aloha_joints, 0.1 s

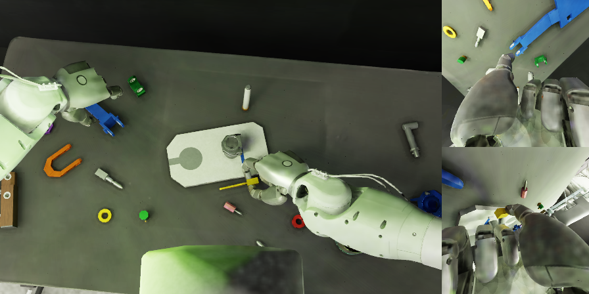R joints 75 -48 -22 99 -85 -14 -11, 391 -62 39, -5 45 -89, -99 -10 1, 10, tips -45 -83 194, -45 -100 194, -29 -73 101, -9 -77 96, 10 -85 87. L joints 102 -50 -33 71 -113 -3 25, 544 265 126, 14 8 -99, 78 -62 6, 58, tips -51 63 199, -51 131 198, -23 80 98, -2 81 92, 15 86 84. Camera 175 2 1053, 28 0 -96, 0 -100 0
[1.788, -0.867, -0.577, 1.242, -1.974, -0.058, 0.434, 0.61, -0.051, 0.063, 0.199, -0.051, 0.131, 0.198, -0.023, 0.080, 0.098, -0.002, 0.081, 0.092, 0.015, 0.086, 0.084, 1.310, -0.834, -0.387, 1.731, -1.488, -0.241, -0.194, 0.11, -0.045, -0.083, 0.194, -0.045, -0.100, 0.194, -0.029, -0.073, 0.101, -0.009, -0.077, 0.096, 0.010, -0.085, 0.087]

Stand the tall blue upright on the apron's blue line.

[1.739, -0.806, -0.628, 1.199, -2.082, -0.104, 0.351, 0.63, -0.051, 0.064, 0.199, -0.050, 0.130, 0.198, -0.023, 0.080, 0.098, -0.002, 0.081, 0.092, 0.015, 0.086, 0.084, 1.294, -0.933, -0.366, 1.739, -1.430, -0.306, -0.265, 0.00, -0.045, -0.083, 0.194, -0.045, -0.100, 0.194, -0.029, -0.073, 0.101, -0.009, -0.077, 0.096, 0.010, -0.085, 0.087]
